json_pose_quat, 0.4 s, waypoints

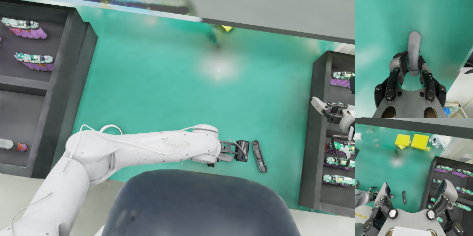R 458 -345 368, 77 22 -59, 25 -97 -4, 121. L 299 -104 17, 1 -27 -96, -100 -1 0, 25. Camera 183 18 1068, 22 3 -98, 16 -99 0
{"right": {"position": [0.458, -0.345, 0.368], "rotation": [0.072, -0.887, -0.102, -0.444], "gripper": 0.121}, "left": {"position": [0.299, -0.104, 0.017], "rotation": [0.094, 0.706, -0.696, 0.097], "gripper": 0.025}}

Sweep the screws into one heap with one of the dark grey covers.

{"right": {"rotation": [0.073, -0.887, -0.101, -0.444]}, "left": {"position": [0.293, -0.108, 0.032], "rotation": [0.092, 0.725, -0.675, 0.096], "gripper": 0.000}}
